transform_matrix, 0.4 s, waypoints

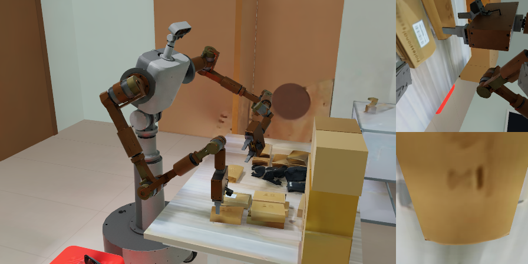R 596 -363 52, 3 -3 -100, 22 -98 3, 84. L 615 -104 186, -11 -91 -39, -10 -38 92, 67. Base. Camera 1123 -1677 892, -40 85 -34, 90 43 0
right matrix: 0.976 0.216 0.027 0.596 0.217 -0.976 -0.029 -0.363 0.020 0.034 -0.999 0.052; gripper: 0.084
left matrix: 0.989 -0.098 -0.114 0.615 -0.143 -0.382 -0.913 -0.104 0.046 0.919 -0.392 0.186; gripper: 0.067
base: 0.000 0.000 0.000

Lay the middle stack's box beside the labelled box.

right matrix: 0.976 0.216 0.025 0.596 0.216 -0.976 -0.029 -0.363 0.019 0.034 -0.999 0.074
left matrix: 0.989 -0.096 -0.114 0.615 -0.142 -0.380 -0.914 -0.104 0.044 0.920 -0.390 0.186
